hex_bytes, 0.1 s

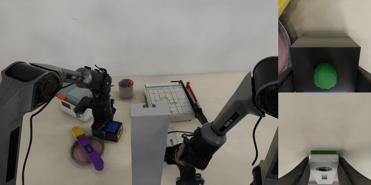R 124 623 444, -5 82 57, -100 0 -8, 34. L -127 612 557, 0 100 0, 25 0 97, 64. Camera 603, 0 62 79, 100 0 0

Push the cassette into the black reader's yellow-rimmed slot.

7F08007F2800800800BAD8008008008008008006D2
